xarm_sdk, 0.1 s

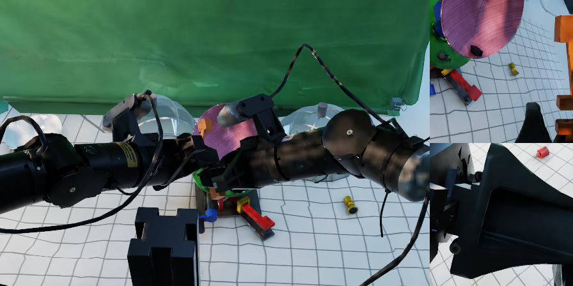R 257 -1 250, 30 77 -56, 79 -53 -31, 4. L 275 18 263, 63 -62 -47, -19 -70 68, 38. Camera -228 -36 718, 76 5 -64, 6 -100 0
right.set_servo_cartesian([257.2, -1.3, 249.5, -151.4, -50.0, 33.4])
right.set_gripper_position(30)
left.set_servo_cartesian([274.6, 18.5, 262.6, 124.3, -34.1, 24.6])
left.set_gripper_position(325)

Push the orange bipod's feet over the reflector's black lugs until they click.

right.set_servo_cartesian([257.1, -1.4, 249.5, -151.6, -50.0, 33.5])
right.set_gripper_position(0)
left.set_servo_cartesian([279.2, 16.3, 263.5, 123.8, -34.1, 25.2])
left.set_gripper_position(334)
